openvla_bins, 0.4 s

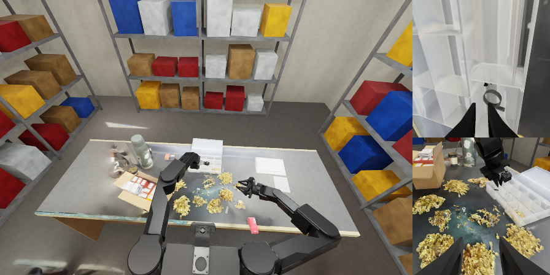R 207 300 1063, -85 -14 50, 47 -63 61, 37. L -80 217 1326, 2 40 92, -14 91 -39, 12. Camera 1156, 0 -70 -71

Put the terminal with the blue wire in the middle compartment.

128 128 128 128 128 128 97 141 163 81 99 159 180 31
